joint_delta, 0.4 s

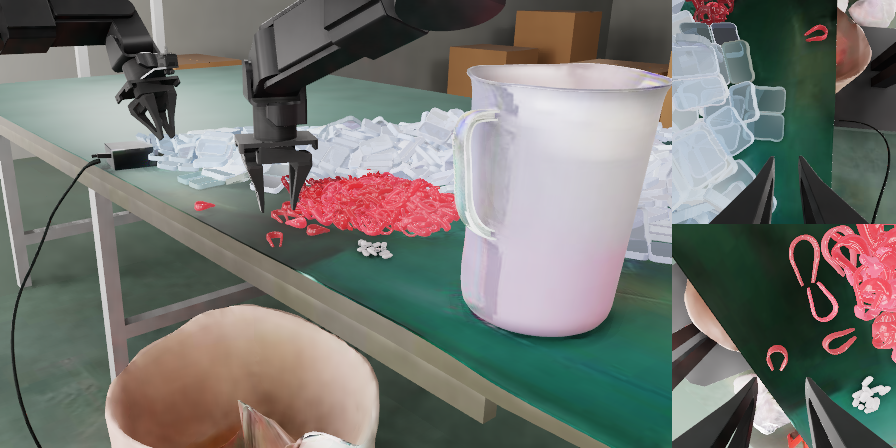R joints -75 12 115 -99 -82 -28 64, 342 10 56, 0 -1 -100, 91 -42 1, 39. L joints 28 -57 -22 71 14 -88 -12, 366 390 86, 5 -55 -83, -100 -10 0, 19. Camera -161 -726 337, 60 73 -33, 77 -63 1

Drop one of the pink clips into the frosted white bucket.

R511498503503507502490499
